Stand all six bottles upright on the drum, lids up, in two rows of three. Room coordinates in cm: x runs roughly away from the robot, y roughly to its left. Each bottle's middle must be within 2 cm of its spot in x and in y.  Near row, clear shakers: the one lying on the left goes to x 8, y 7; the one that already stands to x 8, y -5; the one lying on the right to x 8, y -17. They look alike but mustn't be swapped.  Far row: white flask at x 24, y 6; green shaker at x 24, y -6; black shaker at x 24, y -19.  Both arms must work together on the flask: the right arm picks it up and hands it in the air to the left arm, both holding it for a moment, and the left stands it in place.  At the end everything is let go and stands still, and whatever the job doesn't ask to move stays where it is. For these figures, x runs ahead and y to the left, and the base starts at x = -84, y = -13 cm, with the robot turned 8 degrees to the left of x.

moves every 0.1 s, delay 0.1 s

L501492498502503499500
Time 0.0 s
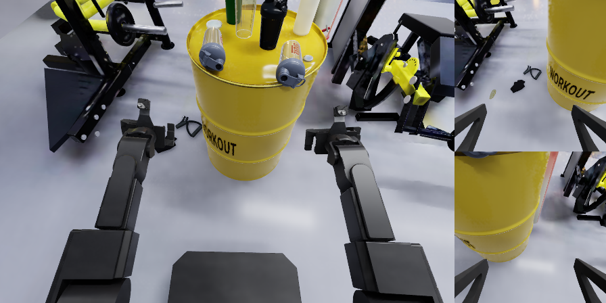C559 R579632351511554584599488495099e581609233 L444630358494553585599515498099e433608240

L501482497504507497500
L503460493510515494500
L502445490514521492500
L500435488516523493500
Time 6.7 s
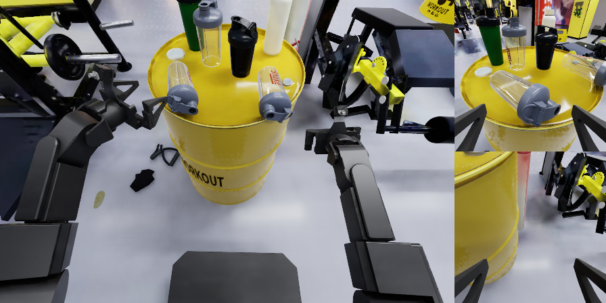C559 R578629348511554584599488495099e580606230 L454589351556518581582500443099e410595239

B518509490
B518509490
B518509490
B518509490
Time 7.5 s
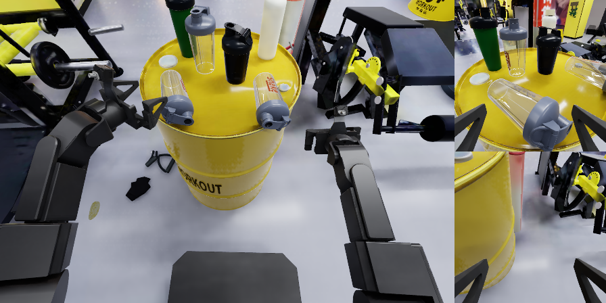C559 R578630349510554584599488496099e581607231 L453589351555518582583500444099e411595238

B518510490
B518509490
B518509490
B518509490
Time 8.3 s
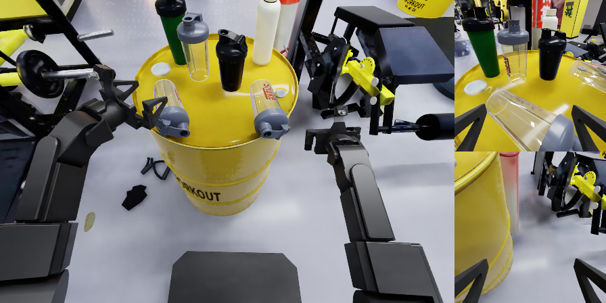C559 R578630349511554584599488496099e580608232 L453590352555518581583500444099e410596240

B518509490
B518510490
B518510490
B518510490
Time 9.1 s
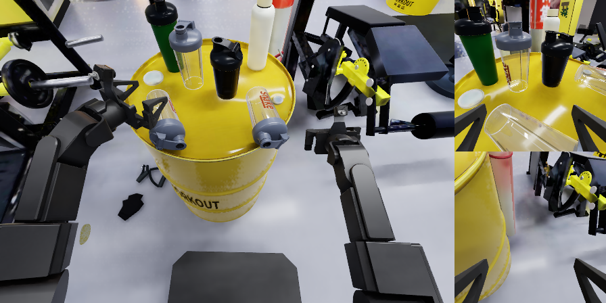C560 R582631347512554583599488494099e581608230 L457591353557518580582500442099e412597241

B518509490
B518509490
B518509490
B518510490
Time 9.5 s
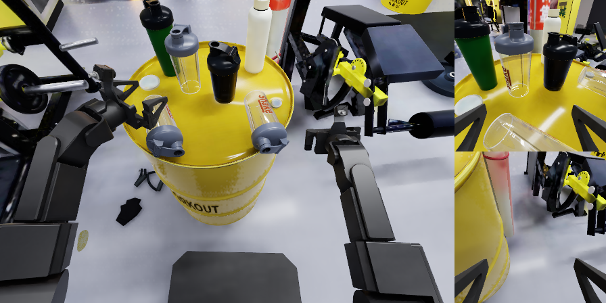C559 R577630345511554584599488495099e578607227 L452590349556518581582500443099e408596237

B518510490
B518510490
B518509490
B518509490
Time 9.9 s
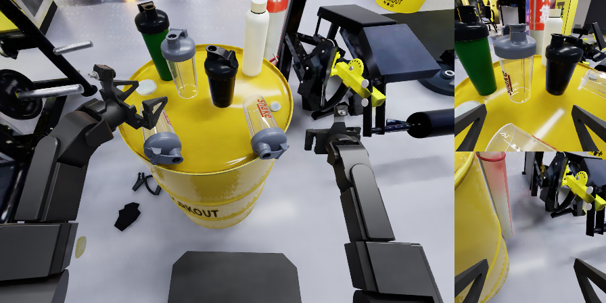C559 R575630350510554584599488497099e579607232 L451590352555518582583500445099e409596239

B518509490
B518509490
B518509490
B518509490
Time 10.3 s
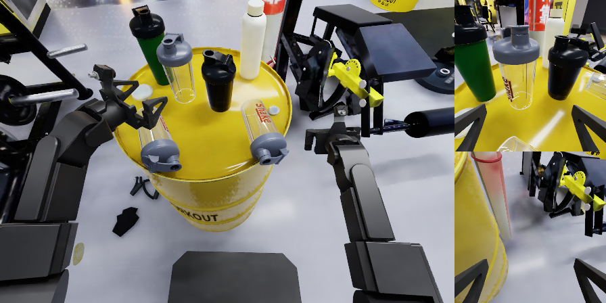C559 R576631348510554584599488496099e578608230 L451591351555518581583500444099e408597238

B518509489
B518510490
B518510490
B518510490
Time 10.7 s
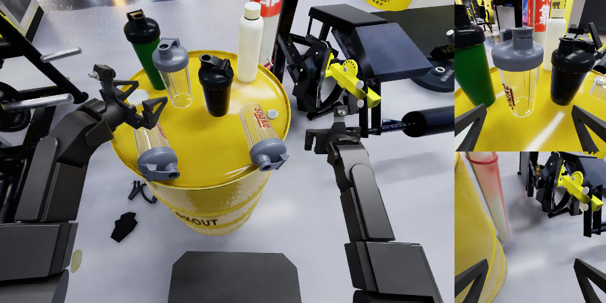C558 R576631349511554584599488495099e578608232 L452591353555518581583500444099e408597240

B518509490
B517509490
B513507493
B508505496
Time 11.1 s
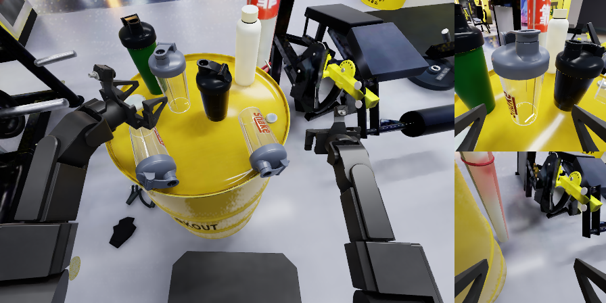C559 R574630349510554584599488497099e577607231 L449590350554518582583500445099e407596237

B504503498
hold
hold
hold
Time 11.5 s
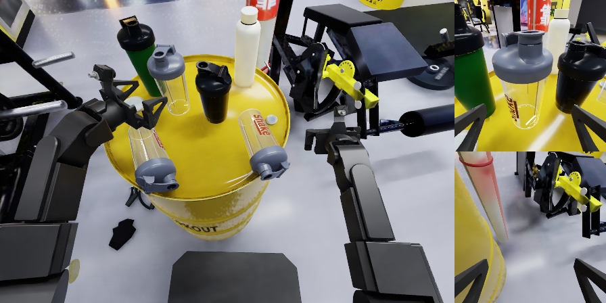C559 R576633345510554584599488496099e579610228 L452593348555518582583500444099e409599236

R497493504501498501500 L502502506
R495487508502496501500 L504504513
R488470518505493503500 L508507522
R483452528508489504500 L511509526
R474442534510487504500 L513511528
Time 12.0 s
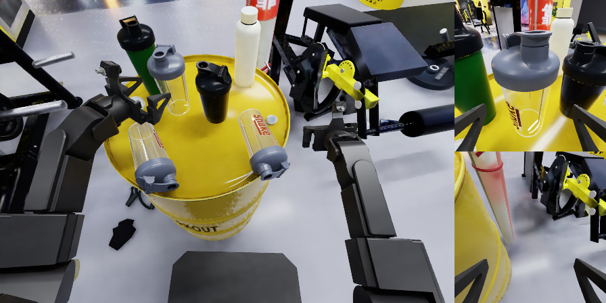C559 R571626350499551586600493505099e580609232 L454594355555517582583501444099e411599241

R468445533510487503500 L514511528
R455455530510486504500 L515510527
R448463528510485505500 L515509526
R440474528510483507500 L512507520498500499495
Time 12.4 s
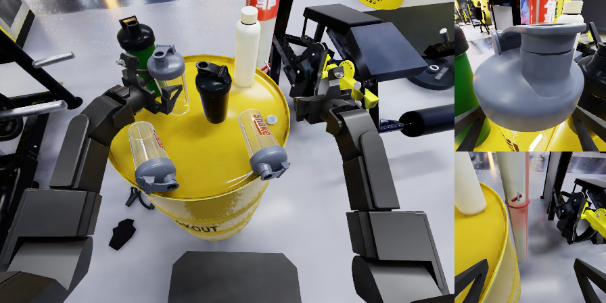C559 R557606363480537591597495524099e581606245 L460597365555517582583501444099e416598251

R434485527508481508500 L509506514498500499495
R435499527506482507500 L504505507499500500493
R441504529506484506500 L502504503499500501493
R455512530502490504500 L500502501499500500493
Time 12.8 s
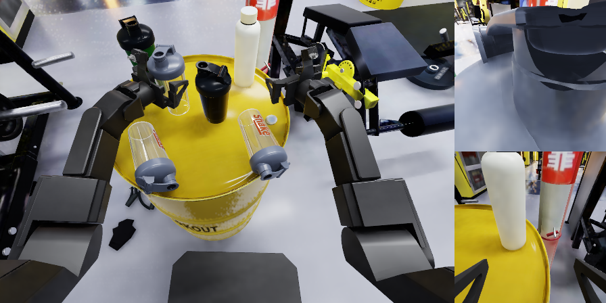C559 R531600376453520586588499548099e577601260 L462598368555518581583500444087e418598255

R467516530499496501500 L501501501500500500493
R478515522 L501495501500500500493
R483512515 L501489501499500500493
R490508507 L500484494500505500493
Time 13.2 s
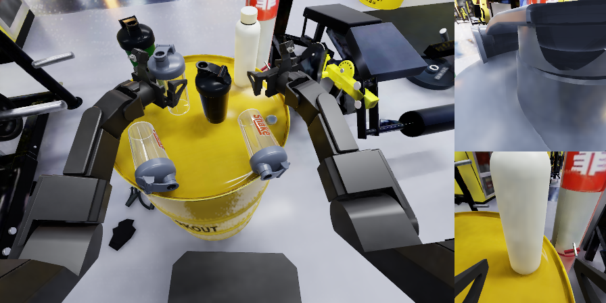C559 R525603384451519585587500550099e573597269 L462598369555520581583499444082e417597255

R493505503 L498481486502510499495
R494502500 L494482472503518500495
R494501500 L490486460502525502506
R494500500 L496496453501528503500
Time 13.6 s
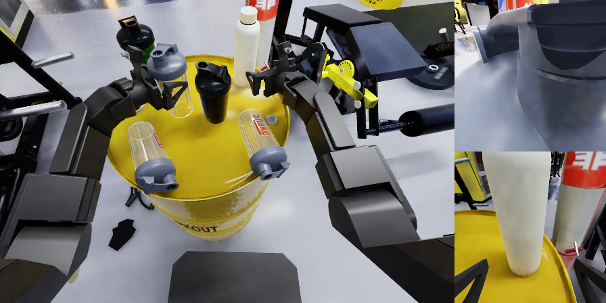C559 R525604384451520585587500550099e573597270 L465592357576516563564498423081e411594255

R494501500 L506503451500529502500
R494500500 L521501454500530501500
R496500500 L529497460500530501500
R499499501 L535488468501529500500
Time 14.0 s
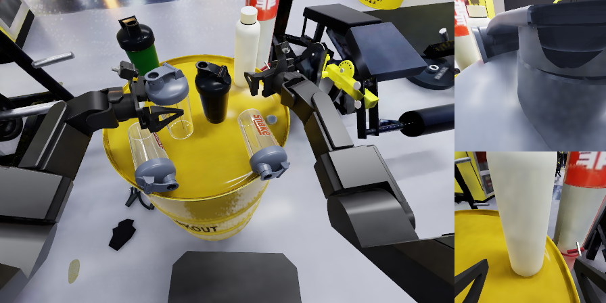C559 R523604384451521585586500550099e572597270 L474593336596517523524498403081e403586258

L536486473501528501500
L532489481500523501500
L527493486500518501500
L518501492499511499500e505489519
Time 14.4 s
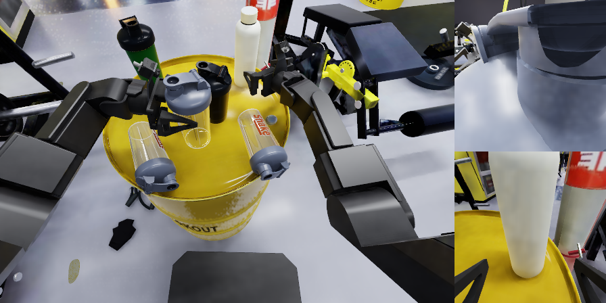C559 R523604384451520585586500550099e572597271 L486589326598519490490499401081e404580269

L512506496500506499500e506496511
L502511499
L501508500
L500502502
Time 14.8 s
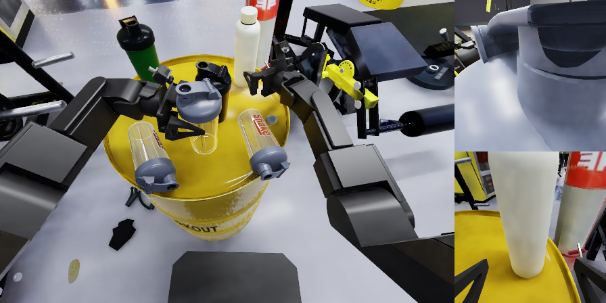C559 R523604384451520585586500550099e572597271 L489592325597520484484500401081e407579273

L499500501e499500499
L498500500e497498499
L497500499
L498500499
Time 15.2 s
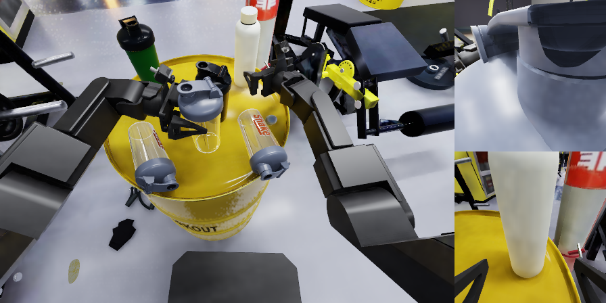C559 R523604384451520585586500550099e572597271 L490592325597518484484500401081e407579274

L497500499
L498499500
L498499500
L498499500
L498499500
hold
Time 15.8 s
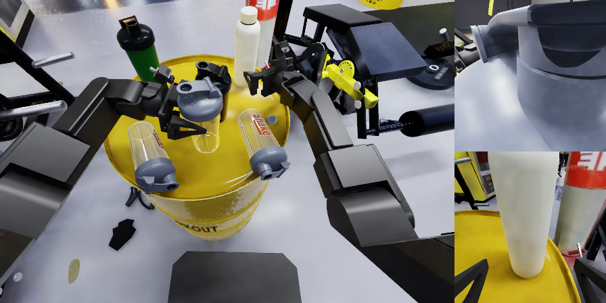C559 R523604384451520585586500550099e572596271 L489592325597518485485500401081e407579273

hold
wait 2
R495503505 L502504499499500499500
R490505511 L503509499
R481507520 L503517499498500498500
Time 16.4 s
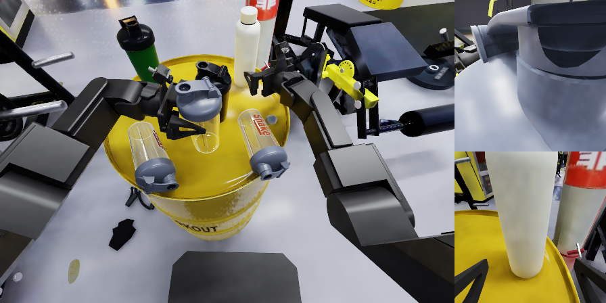C559 R524605387452521585587499549099e571595274 L489594325597519484484500401081e408580273

R472506524 L505518501498499496500
R471508526 L507513503498498497500e509508499
R475511525 L503507502e501500501
R483512518497499500495 L501507500499500501520
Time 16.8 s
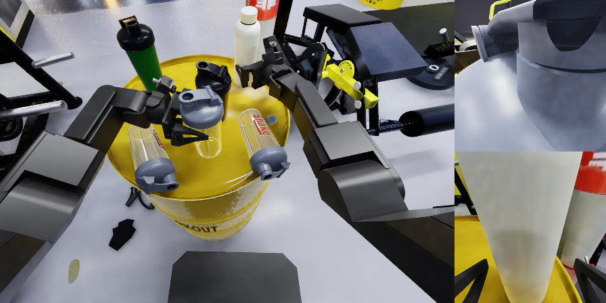C559 R516606397451518585587499550099e566587283 L491598325598513485485499401081e411584272

R487512511497499500495 L499507500499501501520
R491509504498499500493 L499507500499501502513
R492507500498499499493 L500504503e490488505
R493501499500499500493 L492502503e484483505
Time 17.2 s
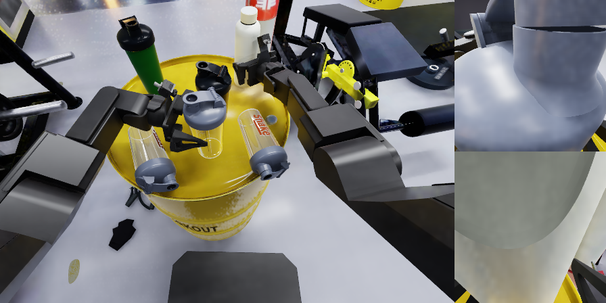C559 R514609401451521585587500550089e564582289 L492598325598510485485498401099e410583272

R492498499500499500493 L481505500501501505500
R493498500500500500493 L477496507
R493497500501499501493 L477495508
R494490499500499501493e503498501 L474489520501496499500e483475509
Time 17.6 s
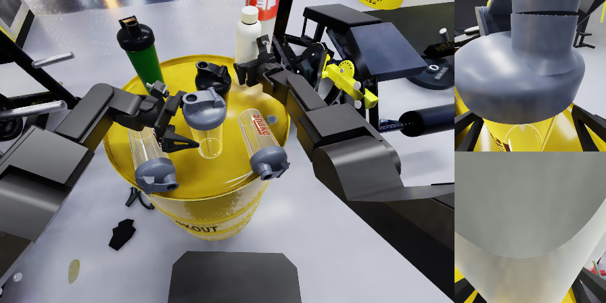C559 R513609401451520585587500550079e563582289 L484600323597514482482498402099e405577273

R498485500500500500493 L468487530501493501500e480467513
R502470491503496499493 L467496537501493505500
R510461483502494500493 L472502542500492502500
R515450470504490502493 L483508548499491499500
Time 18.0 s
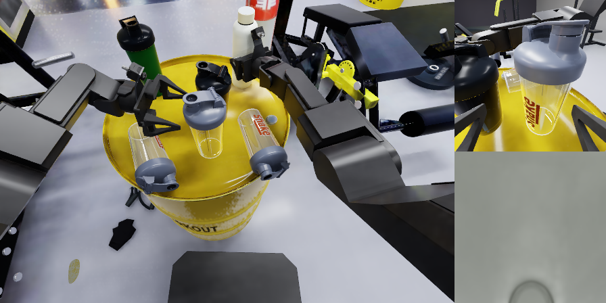C559 R509603396446526580583501556072e566583287 L471596337598516491491499400099e402567280

R516439463505487502495 L491514553500492501500e519461544
R518429459507486503495 L502515543499494502500e526468541
R516424458509486504506 L505518533498495505500
R513431454508486503500 L511512519499496501500
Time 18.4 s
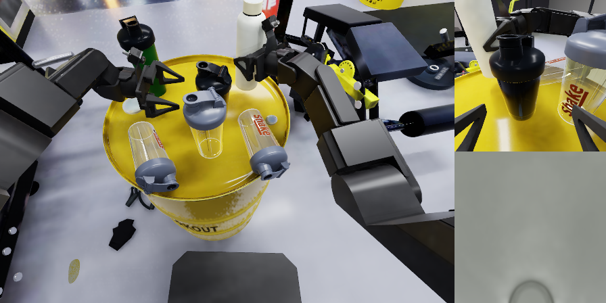C559 R512586379429525566569503573072e575590278 L470598355599517501500501400099e408558291

R511440450506485502500 L518512508
R509444447505486501500 L520505503
R509448447505487501500 L520504501
R505447445506487502500 L513504500
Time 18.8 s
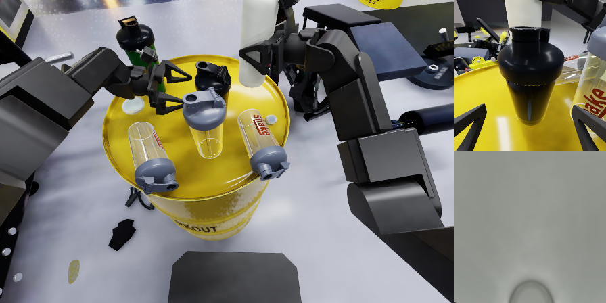C559 R511569358416524548550505586072e582591274 L475602356598520502502500400099e413558294

R504449445506488501500 L507502500e503497503
R502456451505490501500 L503501501e502494504
R501464457505491500500 L499508498500501503500
R500476469503494500500
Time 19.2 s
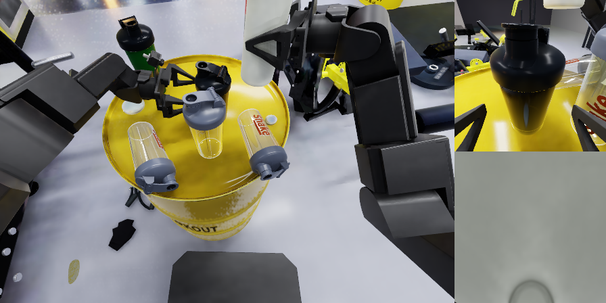C559 R511553339409522535536503593072e587591272 L478603355598518501501499400099e414558295

R501482479503496500500 L500499503
R502488488503498501500 L500498502
R504492494
R504494496
